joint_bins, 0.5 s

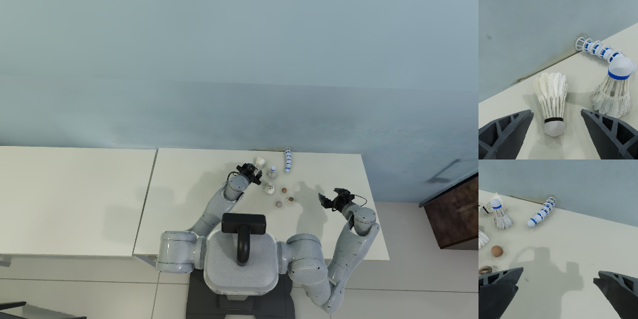R joints -110 -67 138 -114 -3 38 70, 362 -415 133, 76 28 -58, 36 -93 2, 79. L joints 76 -83 -54 -94 -5 40 1, 521 -67 58, 75 -44 -50, -56 -82 -12, 50. Camera -156 17 1245, 52 1 -85, 5 -100 2

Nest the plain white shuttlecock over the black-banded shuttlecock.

128 128 128 128 128 128 128 255 138 126 115 127 118 127 125 162
